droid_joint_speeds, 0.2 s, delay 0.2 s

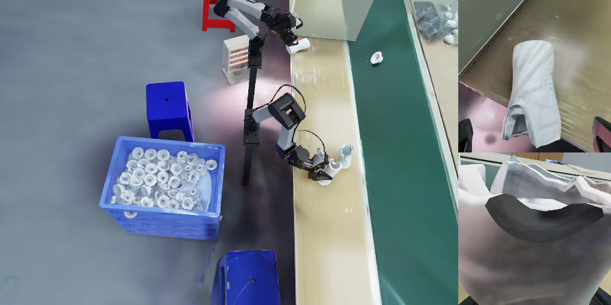R joints -48 119 32 72 -35 -21, 358 -499 60, 96 -20 -21, -16 -97 20, 56. L joints -17 34 25 -45 -30 -36, 196 279 111, 62 34 -71, 48 -88 0, 87. Camera -53 -1111 1389, -3 46 -89, 100 7 0

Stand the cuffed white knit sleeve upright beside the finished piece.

[0.00, -0.01, 0.00, 0.00, 0.01, 0.00, 0.76, 0.00, 0.00, 0.00, 0.00, 0.00, 0.00, 0.13]
